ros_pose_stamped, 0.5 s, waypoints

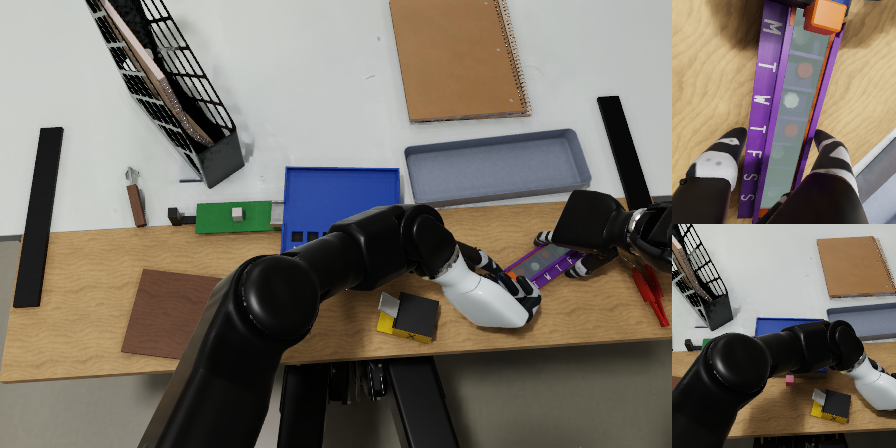R 480 -276 10, 11 11 -99, 70 70 16, 53, tips 10 32 210, 15 99 204, -3 54 137, -25 64 135, -47 75 135. L 417 -194 42, 39 -54 -74, -91 -35 -23, 29, tips 8 50 190, 16 132 185, 25 88 133, 47 95 126, 69 106 120. Camera 119 51 891, 42 0 -91, -1 -100 0
right_pose: {position: {x: 0.4798, y: -0.2755, z: 0.0102}, orientation: {x: 0.383, y: 0.920, z: 0.073, w: 0.028}}
right_gripper: {position: 0.0531}
right_thumb: {thumb_x: 0.0104, thumb_y: 0.0324, thumb_z: 0.2103}
right_index: {index_x: 0.0154, index_y: 0.0995, index_z: 0.2036}
right_middle: {middle_x: -0.0026, middle_y: 0.0545, middle_z: 0.1374}
right_ring: {ring_x: -0.0254, ring_y: 0.0636, ring_z: 0.1354}
right_little: {little_x: -0.0474, little_y: 0.0748, little_z: 0.1352}
left_pose: {position: {x: 0.4171, y: -0.1943, z: 0.0417}, orientation: {x: 0.746, y: -0.560, z: 0.343, w: 0.105}}
left_gripper: {position: 0.0286}
left_thumb: {thumb_x: 0.0075, thumb_y: 0.0503, thumb_z: 0.1903}
left_index: {index_x: 0.0164, index_y: 0.1319, index_z: 0.1848}
left_middle: {middle_x: 0.0252, middle_y: 0.0883, middle_z: 0.1333}
left_ring: {ring_x: 0.0470, ring_y: 0.0951, ring_z: 0.1258}
left_little: {little_x: 0.0688, little_y: 0.1064, little_z: 0.1201}

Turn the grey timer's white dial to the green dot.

right_pose: {position: {x: 0.4816, y: -0.2759, z: 0.0118}, orientation: {x: 0.381, y: 0.920, z: 0.080, w: 0.030}}
right_gripper: {position: 0.0571}
right_thumb: {thumb_x: 0.0103, thumb_y: 0.0330, thumb_z: 0.2103}
right_index: {index_x: 0.0153, index_y: 0.0990, index_z: 0.2036}
left_pose: {position: {x: 0.4122, y: -0.1948, z: 0.0377}, orientation: {x: 0.742, y: -0.567, z: 0.340, w: 0.109}}
left_gripper: {position: 0.0000}
left_thumb: {thumb_x: 0.0092, thumb_y: 0.0614, thumb_z: 0.1937}
left_index: {index_x: 0.0168, index_y: 0.1251, index_z: 0.1833}
left_ring: {ring_x: 0.0470, ring_y: 0.0951, ring_z: 0.1257}
